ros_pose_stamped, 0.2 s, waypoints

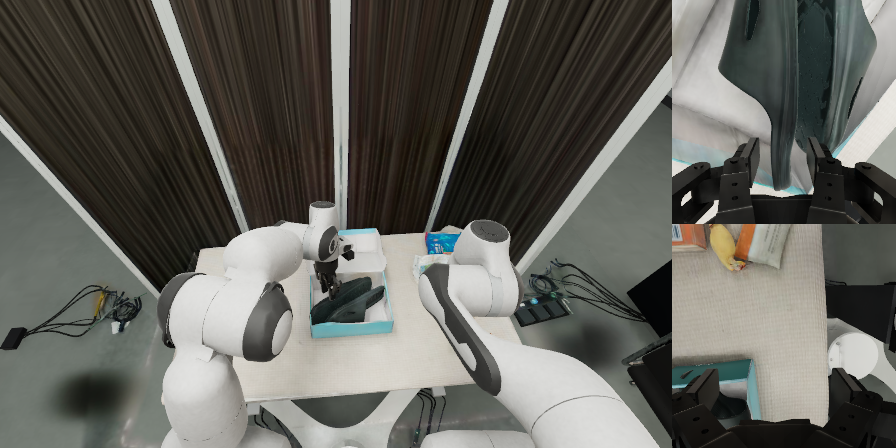R 339 -243 314, 0 2 -100, -100 -1 0, 85. L 471 82 149, -33 -3 -94, -75 -59 28, 38. Camera -57 22 1117, 65 3 -76, 3 -100 -2
right_pose: {position: {x: 0.3389, y: -0.2428, z: 0.3139}, orientation: {x: -0.711, y: 0.703, z: 0.005, w: 0.007}}
right_gripper: {position: 0.0849}
left_pose: {position: {x: 0.4708, y: 0.0817, z: 0.1489}, orientation: {x: 0.881, y: -0.442, z: -0.142, w: 0.086}}
left_gripper: {position: 0.0376}

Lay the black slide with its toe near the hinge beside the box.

right_pose: {position: {x: 0.3390, y: -0.2420, z: 0.3133}, orientation: {x: -0.711, y: 0.703, z: 0.006, w: 0.007}}
left_pose: {position: {x: 0.4626, y: 0.0799, z: 0.1200}, orientation: {x: 0.882, y: -0.446, z: -0.127, w: 0.088}}
left_gripper: {position: 0.0375}
